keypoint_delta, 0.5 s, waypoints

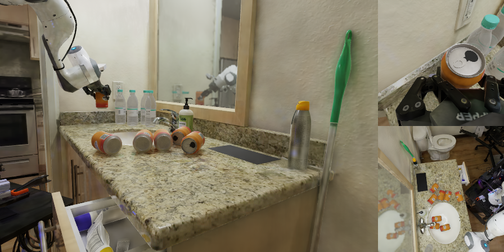R -495 50 1339, 6 64 76, 100 -1 -8, 66. Camera 211, 0 15 99, 100 -3 0

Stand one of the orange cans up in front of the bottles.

R504540522538499498459501504
